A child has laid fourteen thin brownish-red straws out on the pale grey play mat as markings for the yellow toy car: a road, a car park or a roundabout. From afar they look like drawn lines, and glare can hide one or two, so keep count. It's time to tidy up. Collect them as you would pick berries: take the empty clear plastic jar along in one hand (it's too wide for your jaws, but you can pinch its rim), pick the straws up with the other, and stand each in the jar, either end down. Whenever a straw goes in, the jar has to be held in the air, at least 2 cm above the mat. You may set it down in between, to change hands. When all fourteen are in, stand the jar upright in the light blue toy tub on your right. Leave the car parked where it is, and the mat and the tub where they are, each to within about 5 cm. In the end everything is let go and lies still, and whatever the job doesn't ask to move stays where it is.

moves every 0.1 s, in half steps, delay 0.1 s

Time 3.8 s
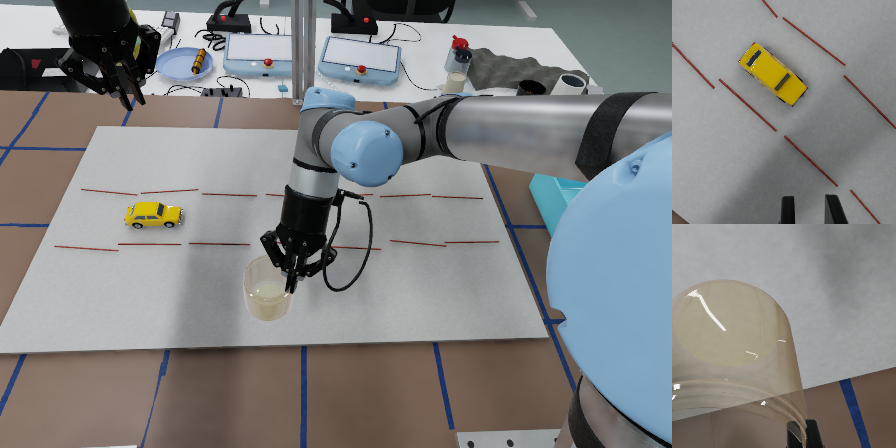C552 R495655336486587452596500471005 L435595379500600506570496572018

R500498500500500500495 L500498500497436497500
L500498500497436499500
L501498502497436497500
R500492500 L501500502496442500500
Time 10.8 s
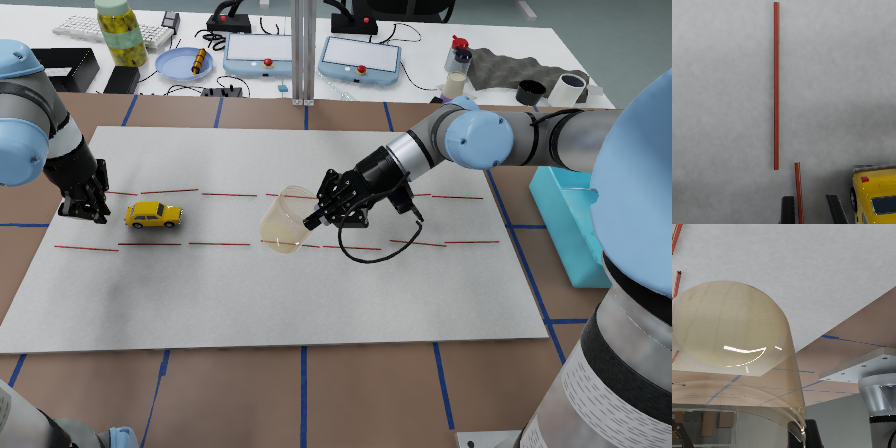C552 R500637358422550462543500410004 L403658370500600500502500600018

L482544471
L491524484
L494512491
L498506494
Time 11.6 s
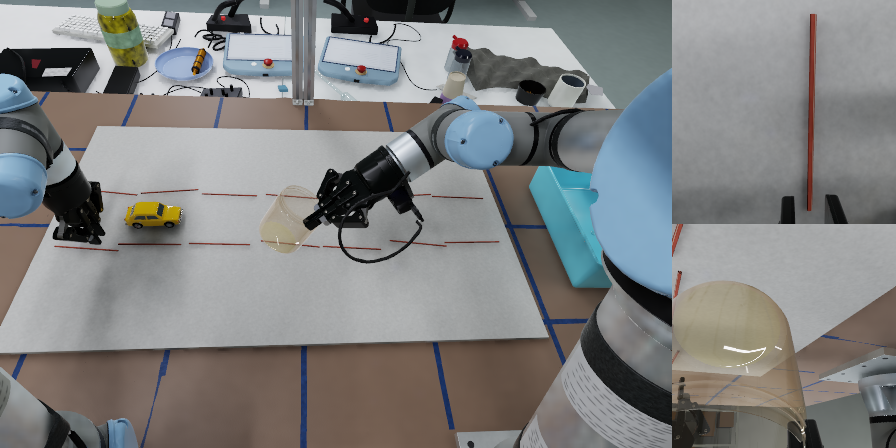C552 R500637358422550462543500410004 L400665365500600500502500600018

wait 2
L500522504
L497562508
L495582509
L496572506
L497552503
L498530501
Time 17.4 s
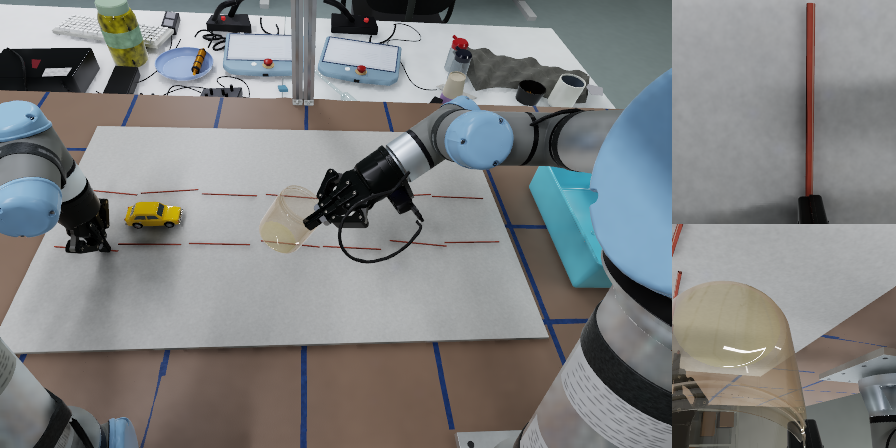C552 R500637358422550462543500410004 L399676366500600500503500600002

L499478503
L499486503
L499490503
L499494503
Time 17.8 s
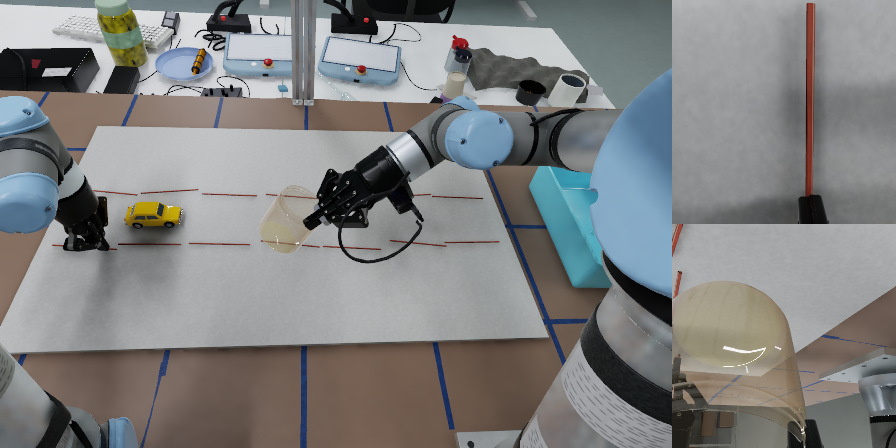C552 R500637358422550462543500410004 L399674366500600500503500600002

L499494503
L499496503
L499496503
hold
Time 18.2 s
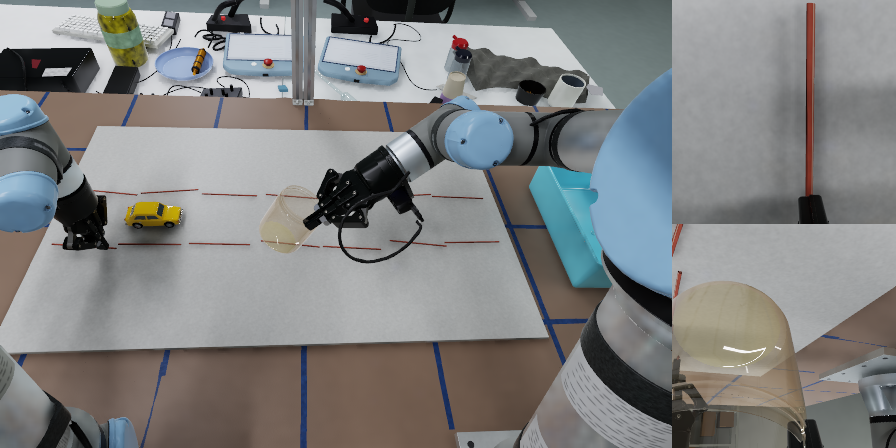C552 R500637358422550462543500410004 L399673366500600500503500600002

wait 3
L505502502
L519500505498502494499
L540496514495506487499
L567490522492510480499
L596482528488514470499
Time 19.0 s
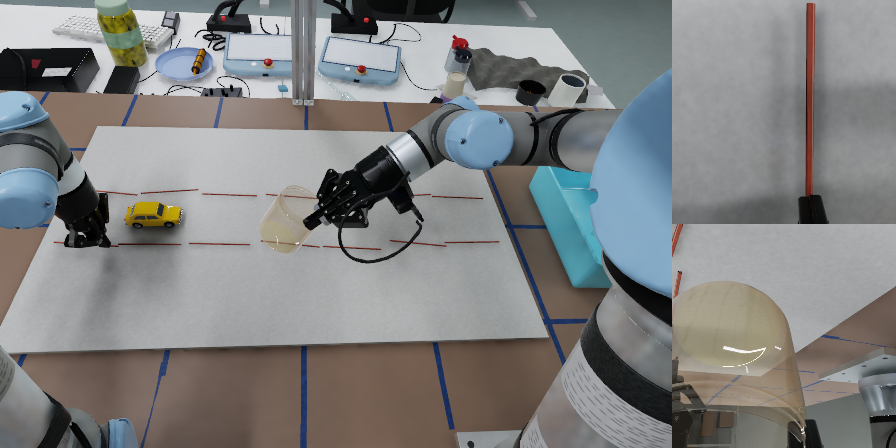C552 R500637358422550462543500410004 L401673367502600500504500600002

L624470534485516463499
L651458536482518456499
L674442535479520448499
L696424531475520443499
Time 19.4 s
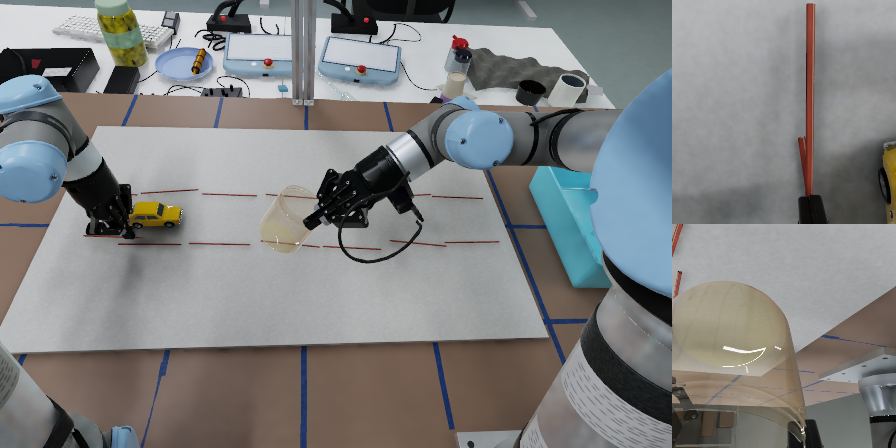C552 R500637358422550462543500410004 L412670371513599495509504599002

L711404526471520440499
L724384521470518437499
L732366514467516436499
L680392507473510450499
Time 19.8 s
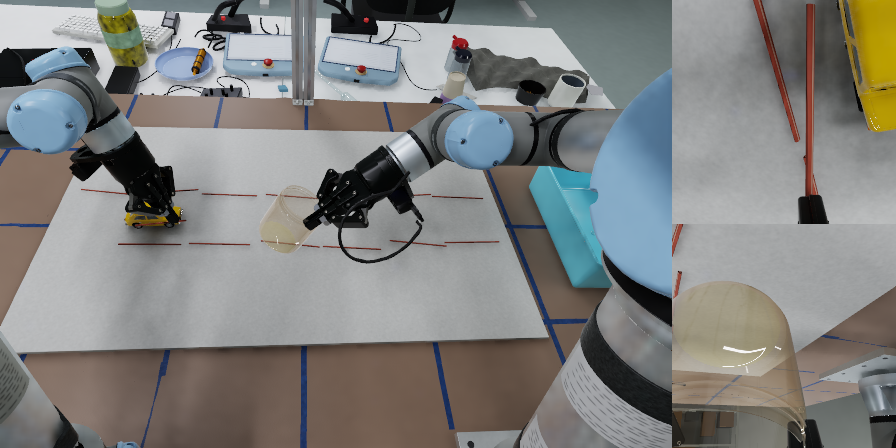C552 R500637358422550462543500410004 L439658375538590481521512597002

L680380502472508451499
L682366497470506452499
L696346494466506449499
L705330490464504448499
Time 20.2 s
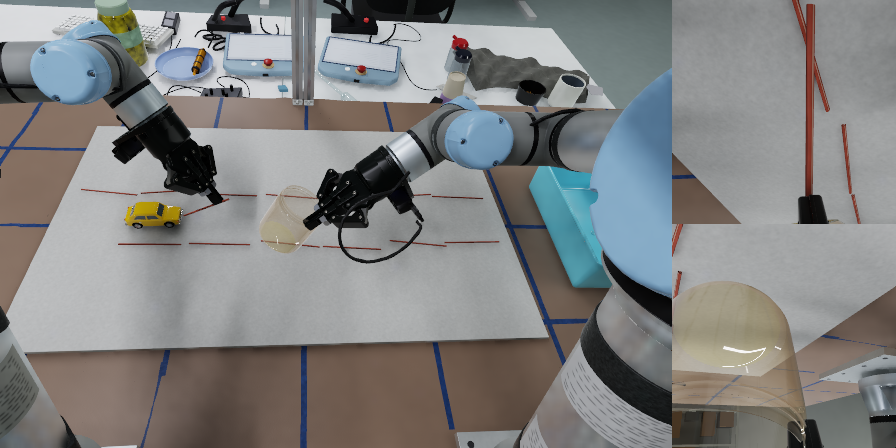C552 R500637358422550462543500410004 L459646376554579470527517595002

L659366492472502462499
L654364491470500465499
L649362489471498466499
L651356488469496465499
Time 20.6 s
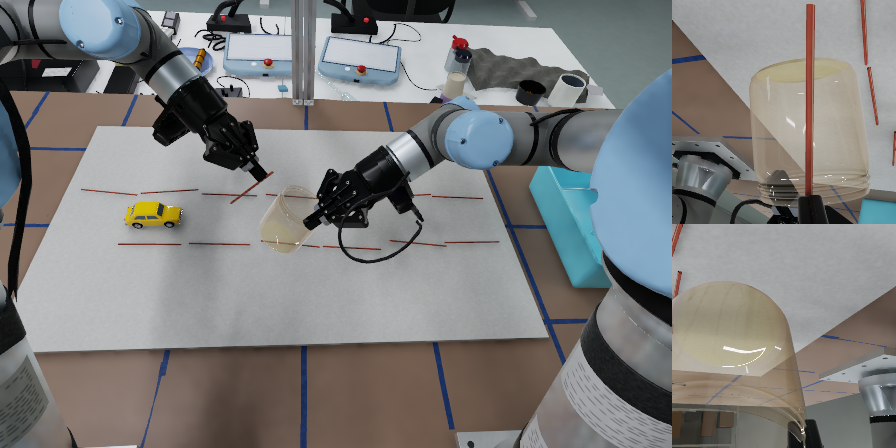C552 R500637358422550462543500410004 L483625375568561459533525591002

L648356487469494467499
L635364488471494471499
L617382489475494476499
L593404490479496480499
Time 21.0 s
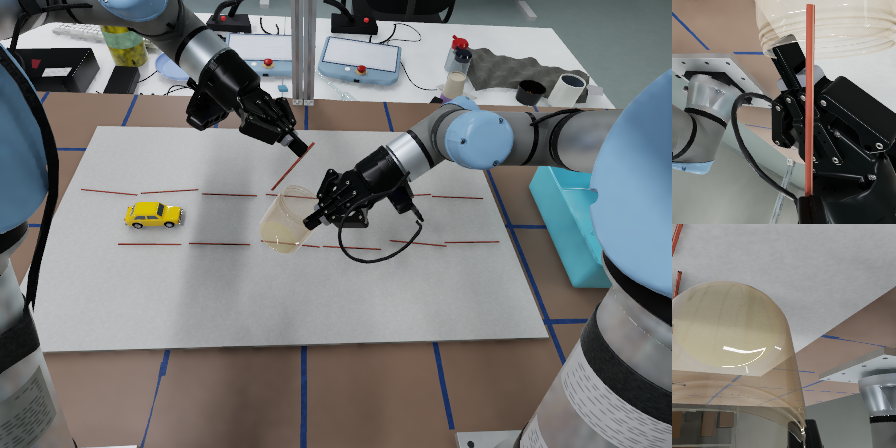C552 R500637358422550462543500410004 L501608373576545454535531588002

L567432494484496487499
L543458495490498491499
L525478498493498494499
L513490499
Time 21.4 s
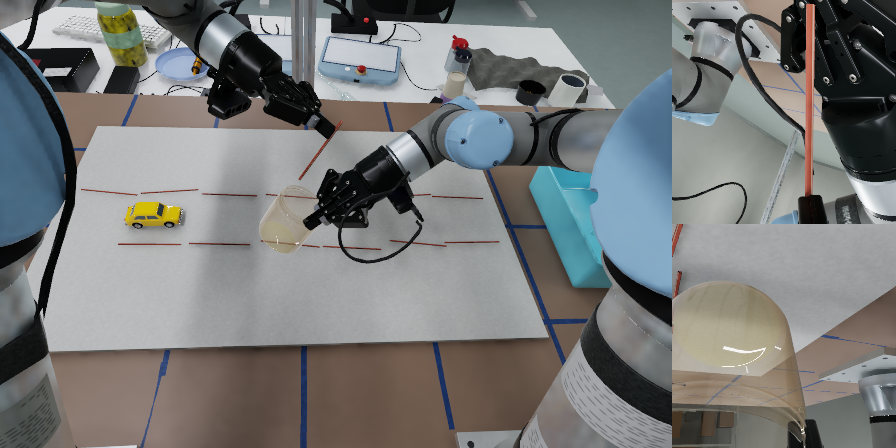C552 R500637358422550462543500410004 L510598372580537452536535587002

L506498500
hold
hold
hold
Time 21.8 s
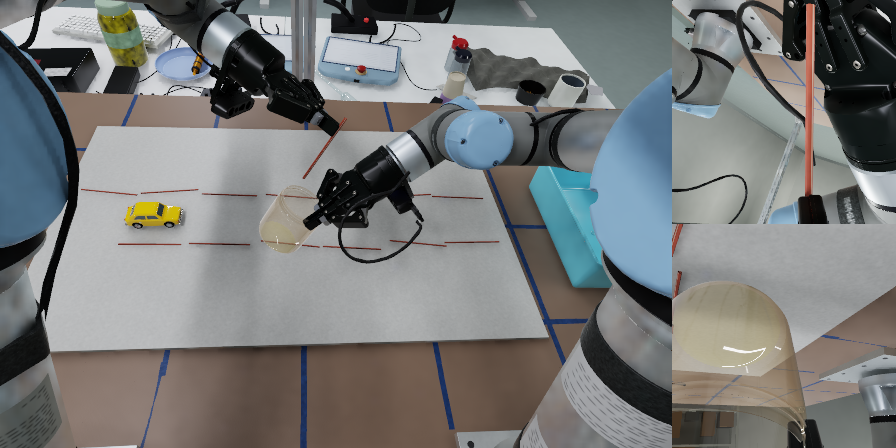C552 R500637358422550462543500410004 L511597372580536452536536586002

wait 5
L496514500
L483548500503502492499
L467594498506502483499
L449638492509502475499
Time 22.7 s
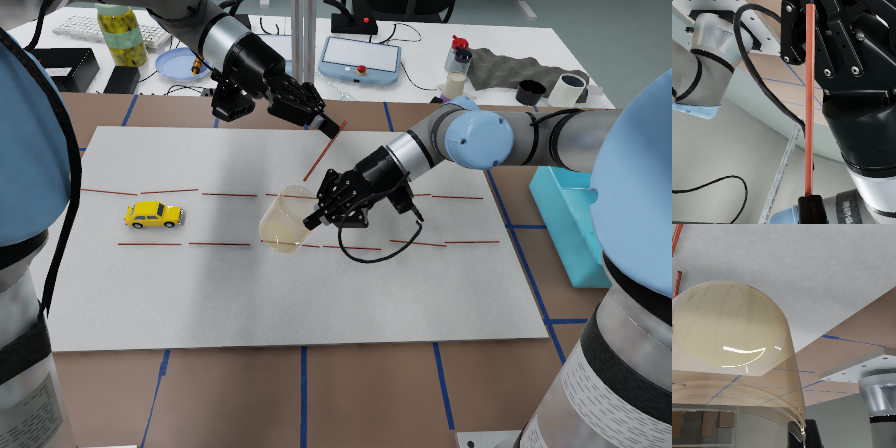C552 R500637358422550462543500410004 L510599372581535452536535586002

L440662485511500468499
L442662478511498468499
L452634476508498473499
L466592481507498480499
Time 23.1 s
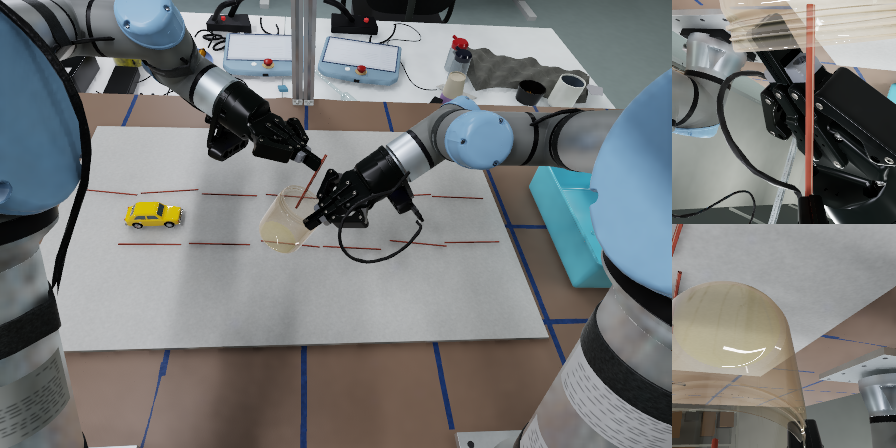C552 R500637358422550462543500410004 L504617371584527453541527587002

L480556487504498488499
L489528494502498495499
L493514499
L496506500
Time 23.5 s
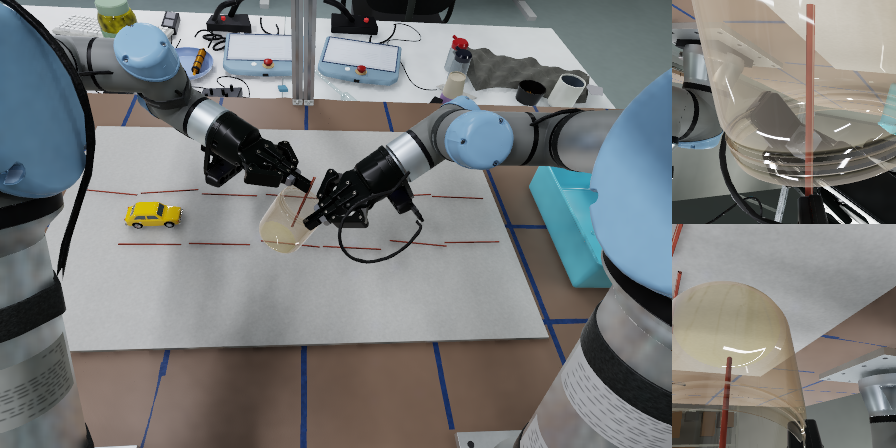C552 R500637358422550462543500410004 L501625369586522454542523588002

L498504501
L498502501
hold
hold
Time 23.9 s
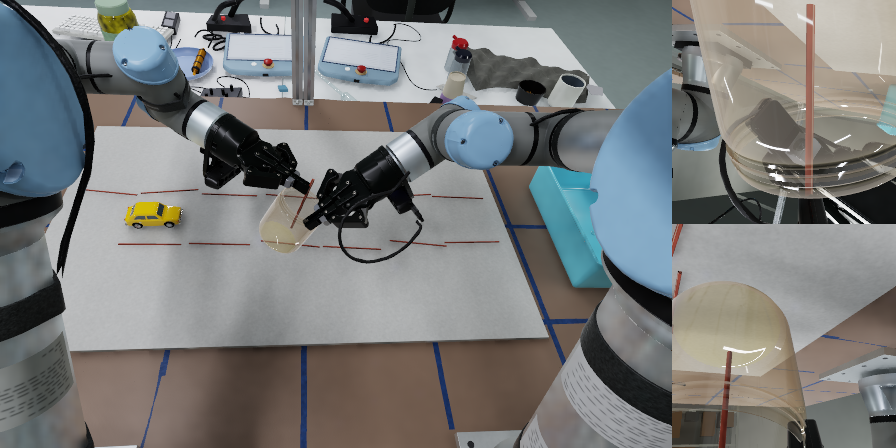C552 R500637358422550462543500410004 L501626369586522454541523588002

L491492506506498515517
L482488509512496530517
L475480512520496544517
L470478517524494555517
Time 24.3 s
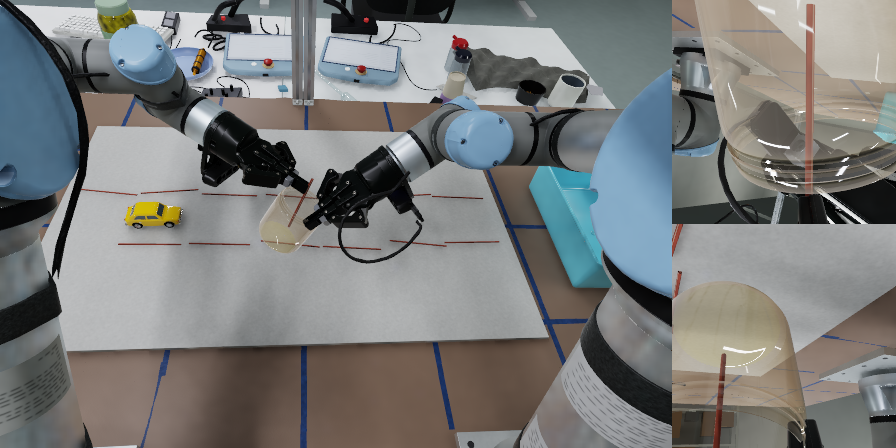C552 R500637358422550462543500410004 L500626369585528455539523589004

L466476518527492560511
L465474521527492562500
L474480515521492547500
L483484511514494533500
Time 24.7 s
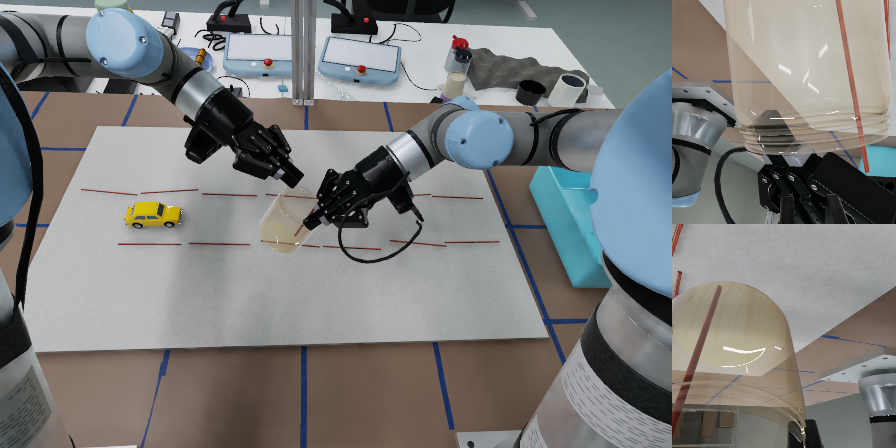C552 R500637358422550462543500410004 L496624371578548460533523592019

L490490506508496519500
L496494502504498509500
L498496501
hold
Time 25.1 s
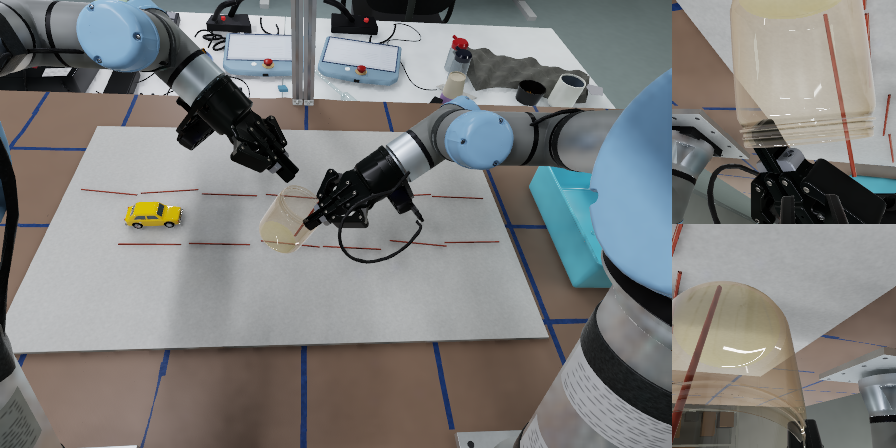C552 R500637358422550462543500410004 L494622373572561465527522594018

hold
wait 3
L490510506503500503500
L455538523509502511500
L401578549517502526500
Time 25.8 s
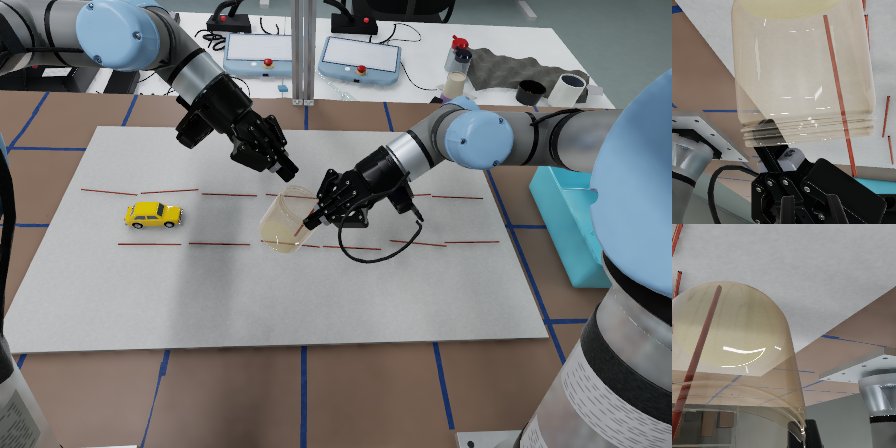C552 R500637358422550462543500410004 L494622373571562466527521594018

L335622578525500541500
L268660603532498558500
L300634588527498550500
L255646599529494561500
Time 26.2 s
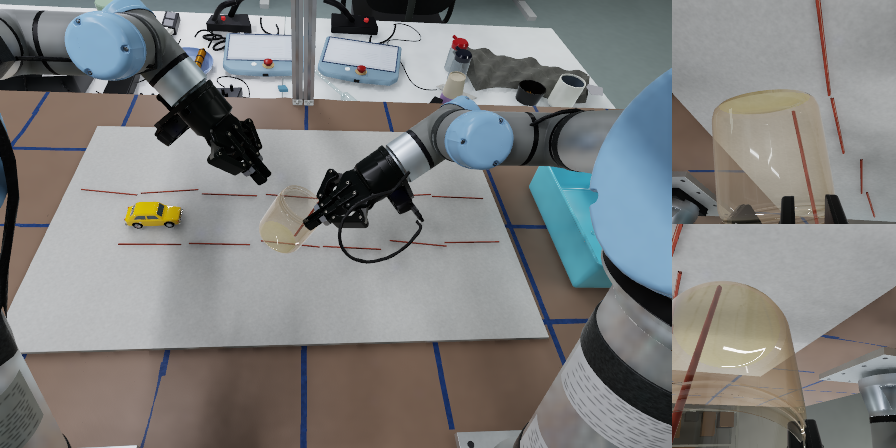C552 R500637358422550462543500410004 L477634381560575472525515596018

L314606573521494546500
L265618585526490559500
L318588563518492544500
L266598571523488556500
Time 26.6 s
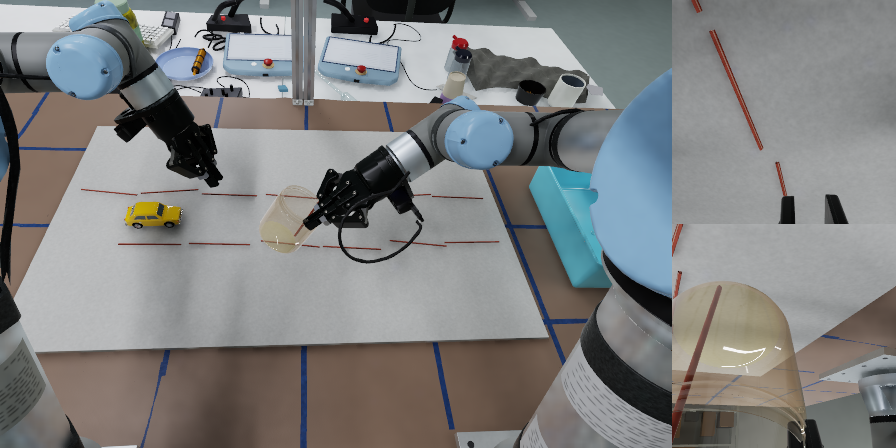C552 R500637358422550462543500410004 L452649391542589482520510597018

L231596571524484564500
L277576556519486553500
L264568551518484555500
L283554539517484552500
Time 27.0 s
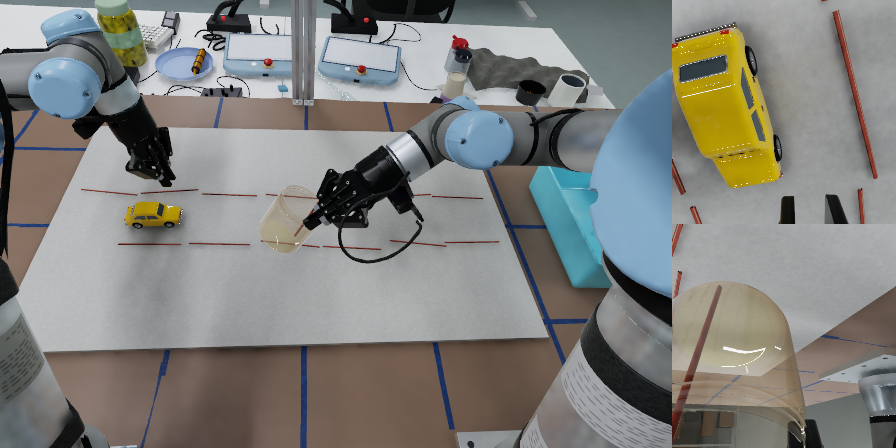C552 R500637358422550462543500410004 L427658399523597492515505599018

L317542529513484542500
L369530519508488531500
L419520509505492517500
L458514502502496510500
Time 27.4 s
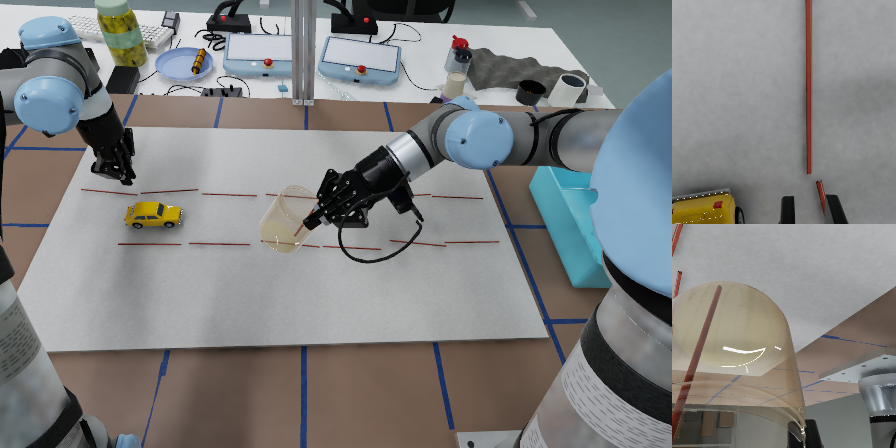C552 R500637358422550462543500410004 L402664404503600500508500600018

L478510500
L488508498
L495506498
L497506499
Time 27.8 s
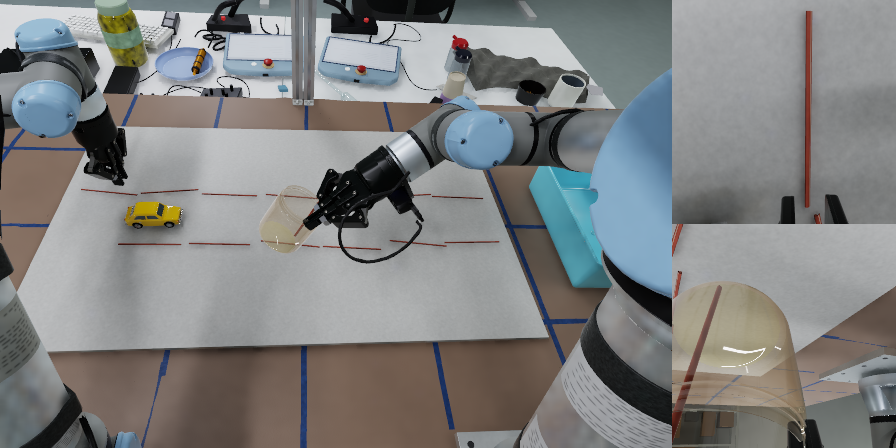C552 R500637358422550462543500410004 L398665404500600500506500600018

L499504498
hold
hold
hold
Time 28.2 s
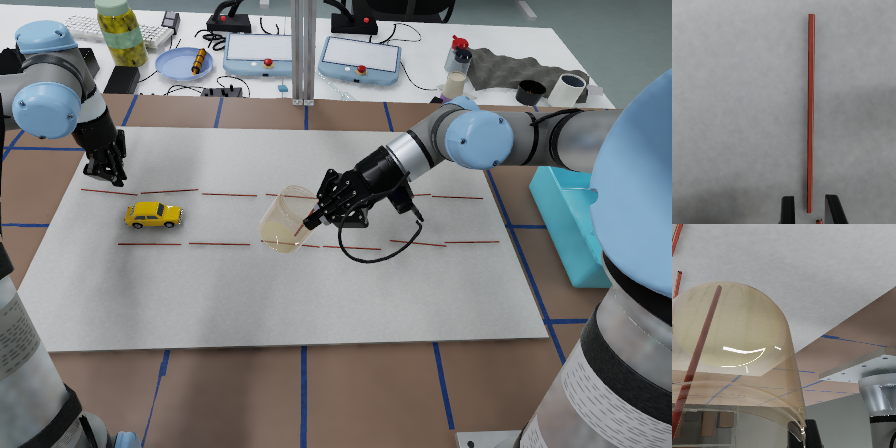C552 R500637358422550462543500410004 L398666404500600500506500600018

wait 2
L505520502
L513560506
L516580507
L515572505
L512552504
L507530501
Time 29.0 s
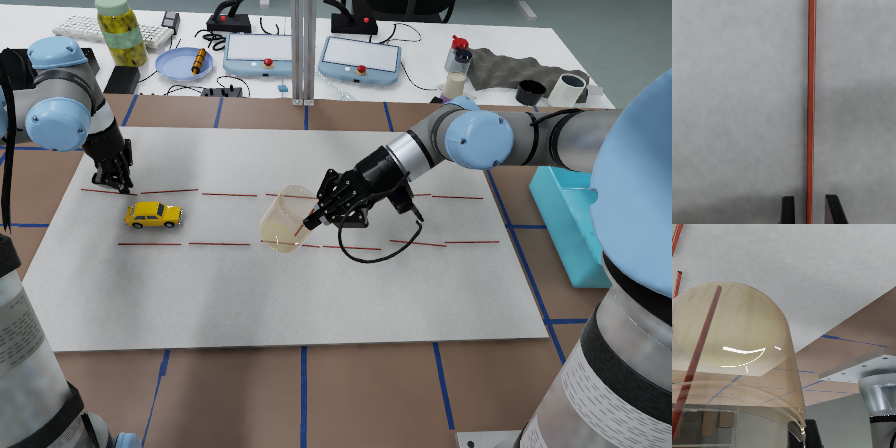C552 R500637358422550462543500410004 L399673404500600500506500600018

L504516500
L503508501
hold
hold
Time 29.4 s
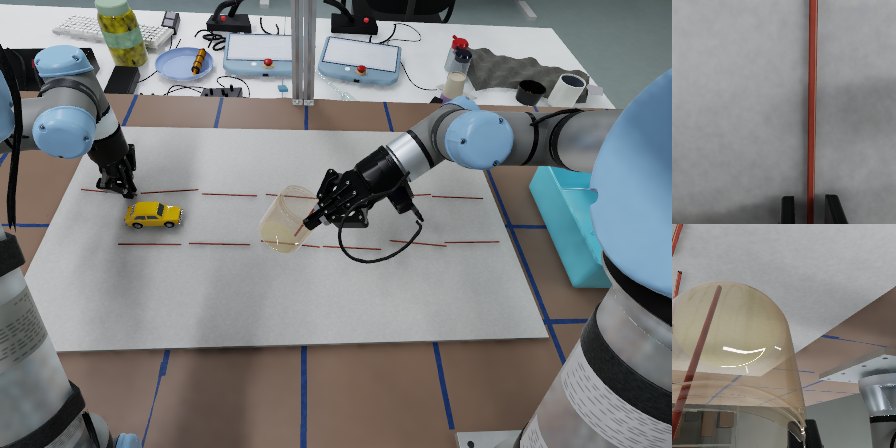C552 R500637358422550462543500410004 L399676404500600500506500600018

hold
hold
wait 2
L500498500500500500482
L500500500500500500482
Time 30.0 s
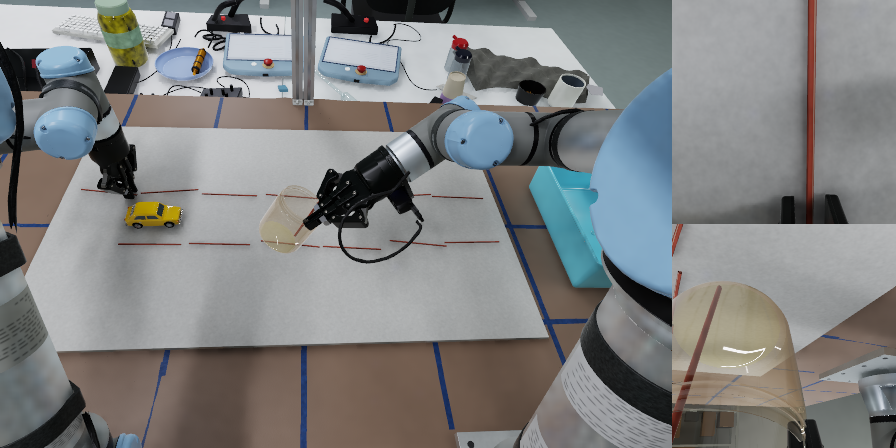C552 R500637358422550462543500410004 L400676405500600500506500600018

L500500500500500500482
hold
L500500500500500500489
hold
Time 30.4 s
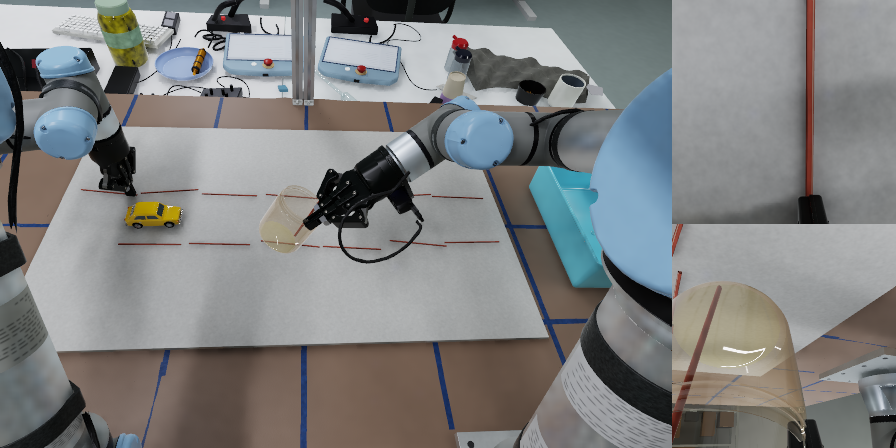C552 R500637358422550462543500410004 L400676405500600500506500600002

L500488500
L500478500
L500478500
L499478503
L499484503
